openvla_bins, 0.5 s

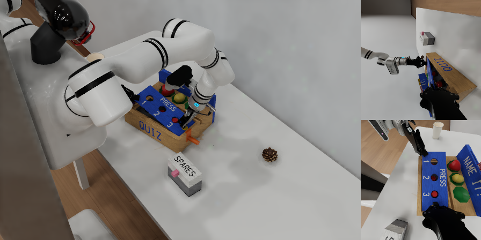R 11 17 1354, -29 49 82, 64 -54 55, 0. L -150 -73 1387, 97 20 12, -22 56 80, 5. Camera 1032, 0 -72 -70

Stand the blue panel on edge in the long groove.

137 117 105 105 161 98 0 128 127 128 128 128 128 0
